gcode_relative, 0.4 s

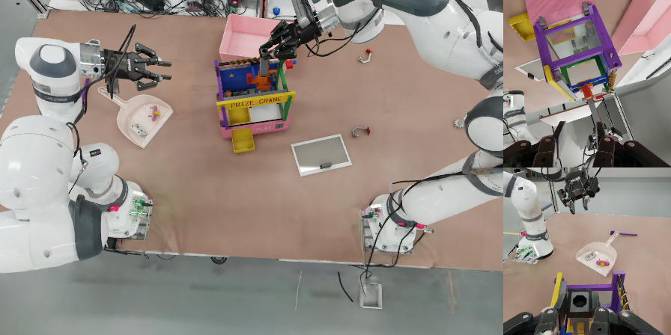R 414 -6 407, -19 83 -53, 98 22 -1, 29. L 331 296 402, 25 -87 -43, 95 13 30, 33. Camera -207 10 1090, 32 1 -95, 5 -100 1

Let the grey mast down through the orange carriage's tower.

T1 G91 G1 X0.1 Y-0.2 Z-10.7 A0.0 B0.0 C0.0 S0.4
T2 G91 G1 X0.0 Y0.0 Z0.0 A0.0 B0.0 C0.0 S33.8
